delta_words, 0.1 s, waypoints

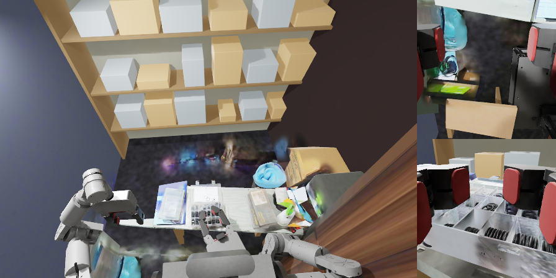R -24 1206 480, -41 4 91, 91 0 41, 32. L -434 1122 394, 0 100 -1, 100 0 3, 106. Camera 1266, -1 76 65, 100 2 0

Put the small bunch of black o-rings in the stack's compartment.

R up 3 near 2 tipaway 0 open 47 L right 0 tipaway 0
